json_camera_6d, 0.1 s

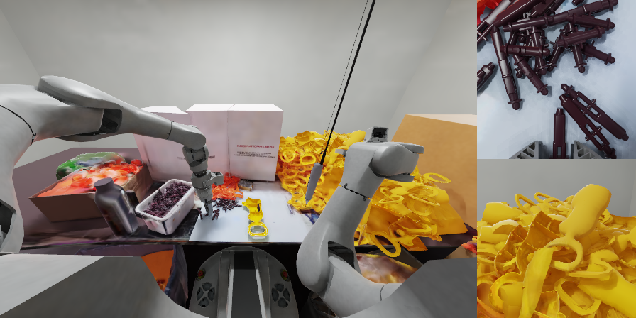R 517 -24 616, 45 -8 89, 88 22 -43, 119. L -149 266 692, 4 87 49, 57 38 -73, 22. Base. Camera 573, 0 -89 -46
{"right": {"position": [0.517, -0.024, 0.616], "rotation": [0.164, -0.972, -0.168, 0.877, 0.222, -0.426], "gripper": 0.119}, "left": {"position": [-0.149, 0.266, 0.692], "rotation": [0.822, -0.305, 0.480, 0.568, 0.383, -0.729], "gripper": 0.022}, "base": [0.000, 0.000, 0.000]}

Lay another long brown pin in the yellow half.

{"right": {"position": [0.517, -0.024, 0.616], "rotation": [0.164, -0.972, -0.168, 0.878, 0.221, -0.425], "gripper": 0.119}, "left": {"position": [-0.150, 0.265, 0.693], "rotation": [0.824, -0.305, 0.478, 0.566, 0.390, -0.726], "gripper": 0.011}, "base": [0.000, 0.000, 0.001]}
